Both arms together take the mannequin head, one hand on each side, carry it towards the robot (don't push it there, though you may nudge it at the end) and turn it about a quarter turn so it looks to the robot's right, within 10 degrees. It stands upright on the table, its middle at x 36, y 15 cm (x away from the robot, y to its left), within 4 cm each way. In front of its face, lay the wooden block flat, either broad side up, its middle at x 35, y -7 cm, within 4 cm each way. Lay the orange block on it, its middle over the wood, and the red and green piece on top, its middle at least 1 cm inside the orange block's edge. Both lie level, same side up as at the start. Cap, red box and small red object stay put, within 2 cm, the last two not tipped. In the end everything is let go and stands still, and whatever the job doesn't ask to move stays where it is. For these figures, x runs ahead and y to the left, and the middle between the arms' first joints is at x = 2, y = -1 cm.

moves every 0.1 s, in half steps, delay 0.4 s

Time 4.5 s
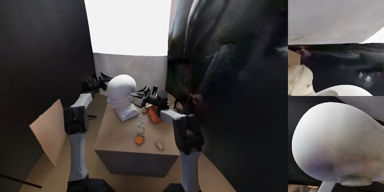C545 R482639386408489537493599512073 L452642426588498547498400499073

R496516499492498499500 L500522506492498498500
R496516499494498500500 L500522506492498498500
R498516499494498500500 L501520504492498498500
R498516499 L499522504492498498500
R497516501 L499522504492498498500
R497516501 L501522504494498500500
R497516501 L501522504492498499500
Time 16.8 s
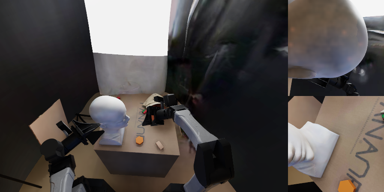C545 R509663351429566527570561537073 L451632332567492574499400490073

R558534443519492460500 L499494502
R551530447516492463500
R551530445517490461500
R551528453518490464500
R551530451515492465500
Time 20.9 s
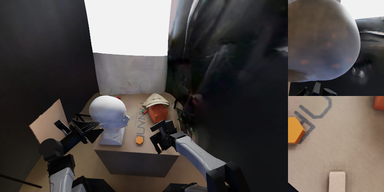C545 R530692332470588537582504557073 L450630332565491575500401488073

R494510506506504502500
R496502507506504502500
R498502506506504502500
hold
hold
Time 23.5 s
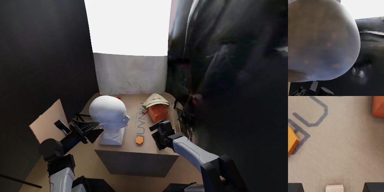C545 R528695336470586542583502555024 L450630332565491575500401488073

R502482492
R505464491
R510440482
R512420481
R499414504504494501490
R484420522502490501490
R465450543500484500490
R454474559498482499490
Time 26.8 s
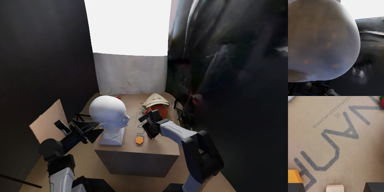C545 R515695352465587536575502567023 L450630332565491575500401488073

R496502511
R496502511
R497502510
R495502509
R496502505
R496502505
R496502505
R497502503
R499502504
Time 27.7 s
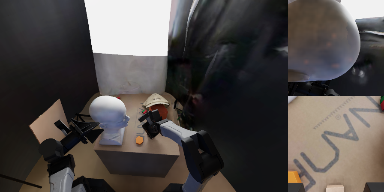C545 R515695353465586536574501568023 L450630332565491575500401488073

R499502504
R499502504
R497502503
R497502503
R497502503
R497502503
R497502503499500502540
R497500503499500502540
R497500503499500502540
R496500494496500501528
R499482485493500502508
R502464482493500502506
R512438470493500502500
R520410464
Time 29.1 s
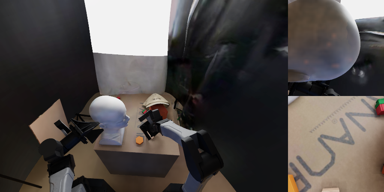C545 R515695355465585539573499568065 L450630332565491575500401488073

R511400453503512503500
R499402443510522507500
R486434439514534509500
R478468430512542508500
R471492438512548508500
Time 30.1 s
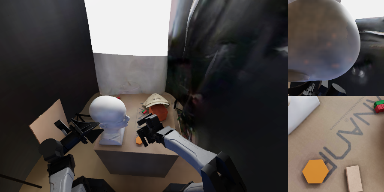C545 R510683339467581548581499558073 L450630332565491575500401488073

R485478487523548514500
R492478491519544512500
R497480495515538511500
R500486494512534508500
R501490492511528506500
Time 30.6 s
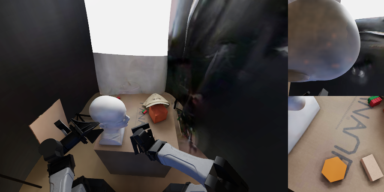C545 R501685331476574563593498537073 L450630332565491575500401488073

R501492492510526503500
R501492492508522502500
R505486497507518504500
R507478504507516504500
R509478505505512504500
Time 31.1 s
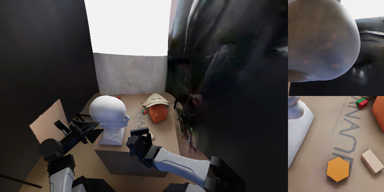C545 R497684329484567572598500522073 L450630332565491575500401488073

R508478502503510503500
R506480502504506501500
R506480502504506501500
R506480502502506501500
R506480500
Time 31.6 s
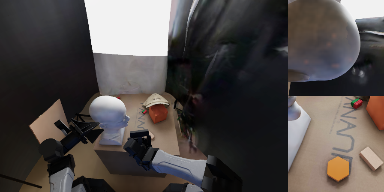C545 R496684328487565575599501515073 L450630332565491575500401488073

R506480500
R506480500
R506480502
R506480502
R504480501
R504482501
R504482501
R504482501
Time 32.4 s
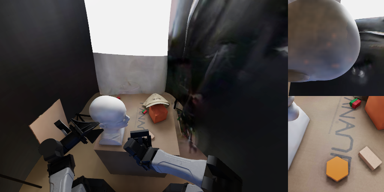C545 R497684328488565575599501514073 L450630332565491575500401488073

R502482501
R502482501
R502482501
R502482501
R502482501
R501484503
R500486500
R500492500
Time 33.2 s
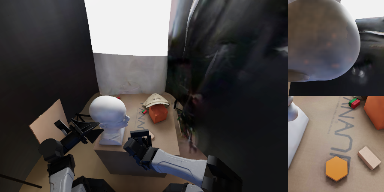C545 R497684328489565575599501514073 L450630332565491575500401488073

R500496500
hold
hold
hold
R500496500
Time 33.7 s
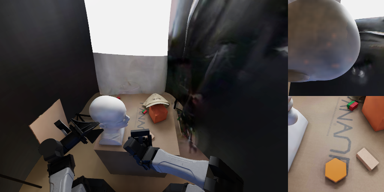C545 R497682329490564576599502512073 L450630332565491575500401488073

R500496500
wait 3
R500512513
R498526525
R497542541
R496560551499496497500
R499570550497494497500
R497566543497492497500
R495556534497492497500
R493546529498492499500
R492540525498492499500
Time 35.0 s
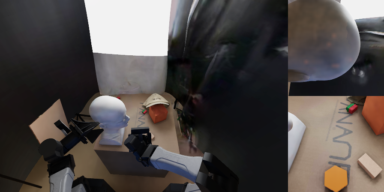C545 R497684333490563577599503510073 L450630332565491575500401488073

R493534523498492499500
R496532520498492499500
R496530518498494499500
R496528518
R498526514
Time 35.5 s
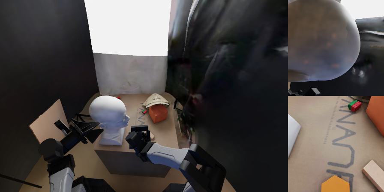C545 R496692341490564577599502512073 L450630332565491575500401488073

R495518509498494499500
R494510504498494499500
R494510504497494501500
R495510503
R497510503
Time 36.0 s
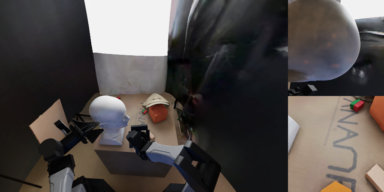C545 R496695343489563577599502513073 L450630332565491575500401488073

R496510505
R498510506
R498510506
R498510506
R498508506
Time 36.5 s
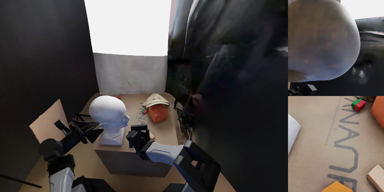C545 R495695343488564576599502513073 L450630332565491575500401488073

R498508506
R499510504
R499510504
R499510504
R499510502
R499504502499498497460
R499498502499498497460
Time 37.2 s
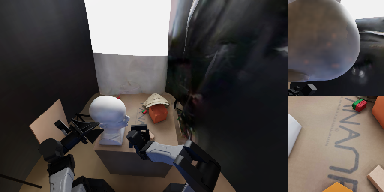C545 R495695344488564576599503514073 L450630332565491575500401488073

R501500503499498497460
R502502501499498497460
R504482493499498497460
R504460487499498497460
R513440458
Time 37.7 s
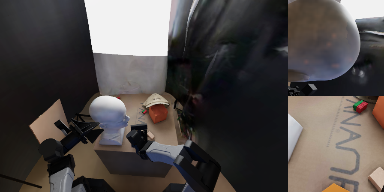C545 R494694344487563576599503514045 L450630332565491575500401488073

R521428435499498497490
R551444441497496495490
R579472458494496492490
R601498473491496489490
R586518479488496486490
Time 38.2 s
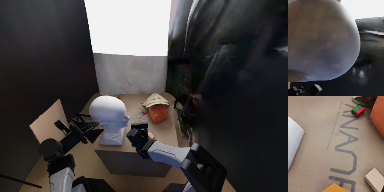C545 R495688342486563577599504515045 L450630332565491575500401488073

R568516484488490486490
R552512487491486489490
R551512491490486491490
R549512491492488491490
R537514489492488493490
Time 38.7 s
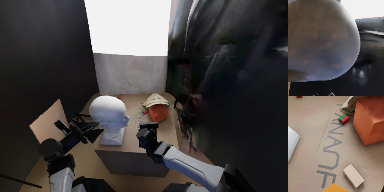C545 R506677338485561578599505515045 L450630332565491575500401488073

R530518486492488493490
R528520486492490493490
R525520487492490493490
R521520486492492493490
R512516489494492494490
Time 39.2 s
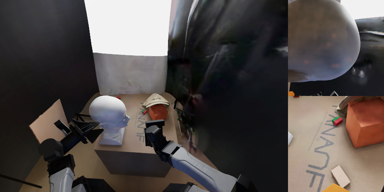C545 R514675339483561577598504519045 L450630332565491575500401488073

R503514490495494496490
R501514492497494497490
R502514492497496497490
R502514492497496497490
R502514492497496497490
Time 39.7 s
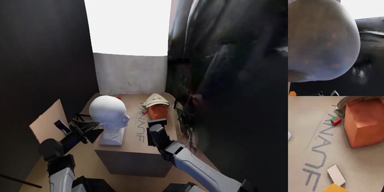C545 R517674339481562576598503522045 L450630332565491575500401488073

R502514492497496497490
R502514492
R502514492
R502514492
R502514492
R502512492
R501506496
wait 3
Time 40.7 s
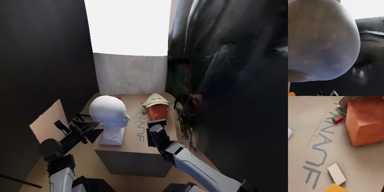C545 R517675338481563575597502523045 L450630332565491575500401488073

R496506518
R493514534
R488520557
R484520575
R478514583507500504490
R472506588512500508490
R477512566512500508490
R483518545510500507490
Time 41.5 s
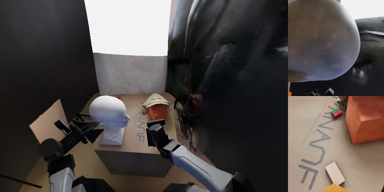C545 R518681341482567572597500523045 L450630332565491575500401488073

R489520528507500504490
R495524517505500504490
R501528511
R502528507
R501524509
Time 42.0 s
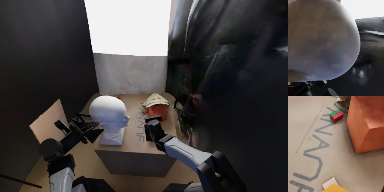C545 R515687351482566573597501523045 L450630332565491575500401488073

R499522510
R499516510
R499510508
R498504506500500500490
R499504504
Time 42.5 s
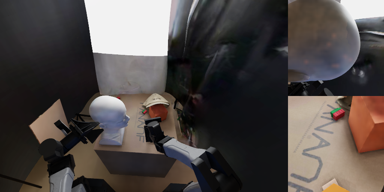C545 R515691351481565574597502524045 L450630332565491575500401488073

R499504504
R499504504
R499504504
R499504504
R499504504
R501504503
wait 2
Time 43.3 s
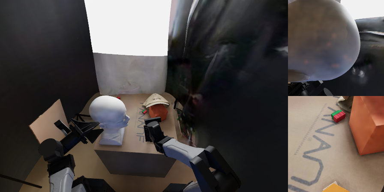C545 R514691352480564575597502524045 L450630332565491575500401488073

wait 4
R503504499498502499522
R503502499498502499522
R503500499500502500521
R500494500
R502470494
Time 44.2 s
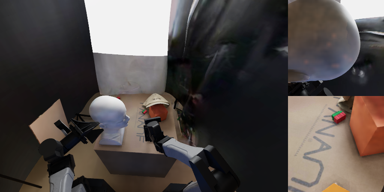C545 R514691353480563575597502524045 L450630332565491575500401488073

R504450489
R507428464
R508410448505502504500
R501426471513506504500
R495456496518512504500
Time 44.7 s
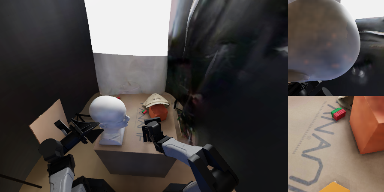C545 R514692352481565573597501524066 L450630332565491575500401488073

R490492526518516502500
R487504546520516502500
R483504560526516504500
R477496566529516507500
R472486575532516510500
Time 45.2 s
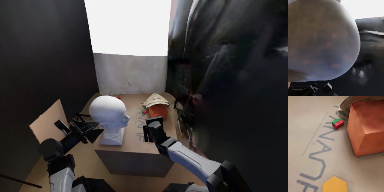C545 R515681348481561577597501523066 L450630332565491575500401488073

R466480579536514512500
R462474586538514512500
R459466590542514513500
R457466589542514513500
R461466582540514513500
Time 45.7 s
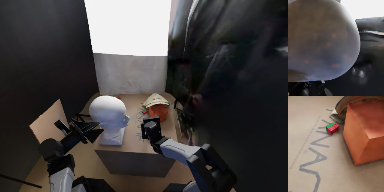C545 R513689358488555583599497516066 L450630332565491575500401488073

R468464567534512511500
R473462557530510510500
R476462549527508507500
R478466541525508506500
R481472534522508505500
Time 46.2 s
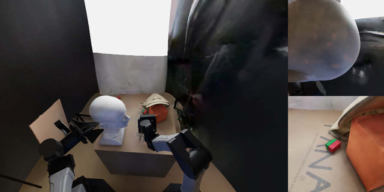C545 R508693372493542591600499508066 L450630332565491575500401488073

R483474526517506505500
R484474524515506505500
R484474522515504505500
R486476519513504504500
R493476510511504504500
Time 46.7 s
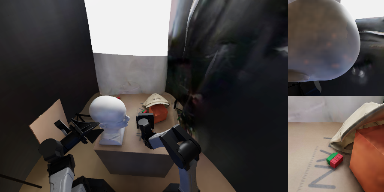C545 R505693380496532595600500504066 L450630332565491575500401488073

R496472505510504503500
R497470503510504503500
R497474501508504502500
R497474501508502502500
R496474501507502504500
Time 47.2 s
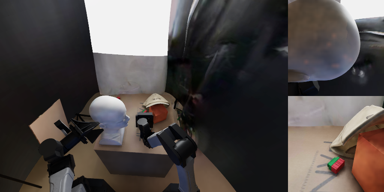C545 R504693383497529596600500503066 L450630332565491575500401488073

R496474501507502504500
R496474501507502504500
R496474501507502504500
R496474501507502504500
R496476501507502504500
R496478501505502504500
R494480500
R494482498
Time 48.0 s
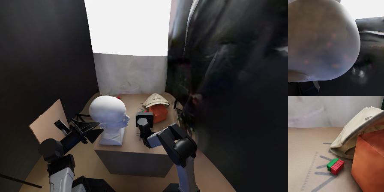C545 R504693383498528596600500502066 L450630332565491575500401488073

R494482498
R494482500
R494482500
R494482498
R494482500
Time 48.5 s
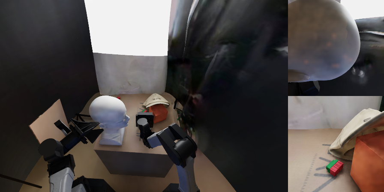C545 R504692383499527596600500501066 L450630332565491575500401488073

R494482500
R494484500
R494484498
R494484498
R493486515503508503491
R490490530502518501491
R489496553502528501500
R491518562497534501500
R506550552490530497500
R521564540485524493500
R526562529485518493500
R523552526489512496500
R525540527492508498500
